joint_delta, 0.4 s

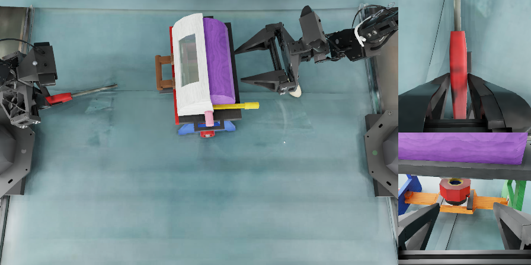R joints -53 26 46 -66 -76 15, 187 -96 86, -18 98 -10, 98 18 1, 61. L joints 54 -31 71 -16 39 50, 116 347 46, 6 -24 -97, -96 -27 1, 18. Camera -155 2 783, 26 0 -97, 1 -100 0

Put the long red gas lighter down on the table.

R500500500500500500499 L353502282631769313482
